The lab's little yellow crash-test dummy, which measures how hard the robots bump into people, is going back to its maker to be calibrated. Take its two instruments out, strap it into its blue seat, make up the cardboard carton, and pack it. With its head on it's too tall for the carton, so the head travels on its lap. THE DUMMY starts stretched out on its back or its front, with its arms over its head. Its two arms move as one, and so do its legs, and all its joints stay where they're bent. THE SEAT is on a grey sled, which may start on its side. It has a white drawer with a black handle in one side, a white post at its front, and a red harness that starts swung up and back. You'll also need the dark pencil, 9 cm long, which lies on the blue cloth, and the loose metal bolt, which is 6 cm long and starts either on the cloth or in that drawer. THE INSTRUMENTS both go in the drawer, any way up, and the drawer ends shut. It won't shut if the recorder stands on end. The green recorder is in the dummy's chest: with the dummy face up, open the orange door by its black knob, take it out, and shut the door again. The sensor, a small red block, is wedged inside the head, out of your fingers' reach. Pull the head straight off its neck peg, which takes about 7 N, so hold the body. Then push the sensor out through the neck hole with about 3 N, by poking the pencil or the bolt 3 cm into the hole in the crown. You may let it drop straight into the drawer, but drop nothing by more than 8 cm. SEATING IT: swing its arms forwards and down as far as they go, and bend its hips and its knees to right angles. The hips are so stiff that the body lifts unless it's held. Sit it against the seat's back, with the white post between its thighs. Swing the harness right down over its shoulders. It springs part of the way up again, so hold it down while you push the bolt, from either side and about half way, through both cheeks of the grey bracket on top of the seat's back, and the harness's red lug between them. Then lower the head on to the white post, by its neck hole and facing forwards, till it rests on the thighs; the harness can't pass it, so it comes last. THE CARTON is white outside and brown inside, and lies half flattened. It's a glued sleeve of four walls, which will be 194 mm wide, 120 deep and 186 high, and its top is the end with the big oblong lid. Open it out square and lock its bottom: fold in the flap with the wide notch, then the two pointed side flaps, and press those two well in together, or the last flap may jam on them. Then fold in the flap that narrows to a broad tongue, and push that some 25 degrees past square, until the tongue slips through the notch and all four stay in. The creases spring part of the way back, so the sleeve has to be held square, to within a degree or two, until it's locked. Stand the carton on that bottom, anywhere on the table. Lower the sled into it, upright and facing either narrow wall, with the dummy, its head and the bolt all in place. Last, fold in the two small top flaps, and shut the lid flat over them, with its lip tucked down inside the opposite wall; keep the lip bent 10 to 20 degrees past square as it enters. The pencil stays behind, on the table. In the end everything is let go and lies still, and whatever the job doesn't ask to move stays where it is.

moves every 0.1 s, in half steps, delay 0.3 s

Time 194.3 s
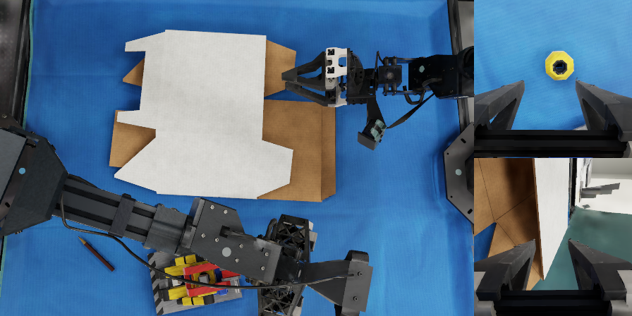C578 R527673320404527506473404502034 L530680239533594489474498403053

L510498493503496496500
L511498495503496496500
L511496495502496495500
L514492498501498493500
L514488502501498493500
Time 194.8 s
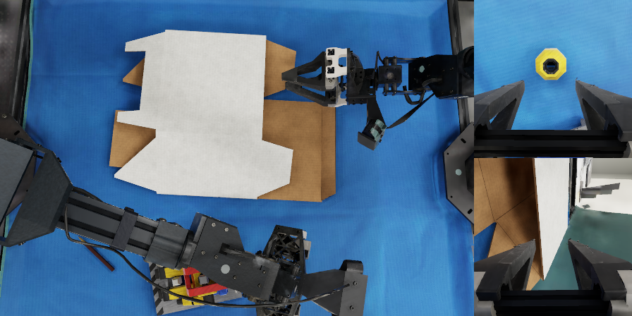C578 R527673320404527506473404502034 L528684236531595493479499402053

L514488502501498493500
L513488505501500493500
L512488503502500495500
L515488504
L512490503
